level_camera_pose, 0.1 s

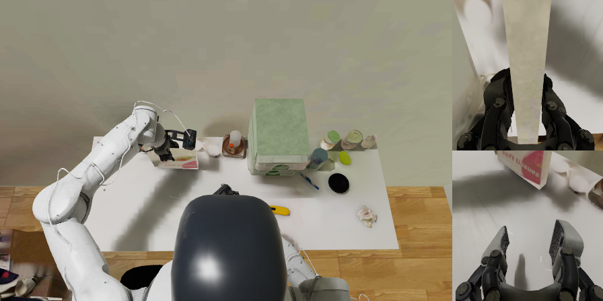R -15 1092 278, -62 42 66, 73 0 68, 58. L -186 1051 414, 21 98 0, -2 0 -100, 24. Camera 1171, 2 92 38, 100 -2 0
R496773319438542566573500568058 L454763353521598500498500400024

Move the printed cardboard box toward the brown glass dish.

R496773319438542566573501568059 L455761353521598502499502400014
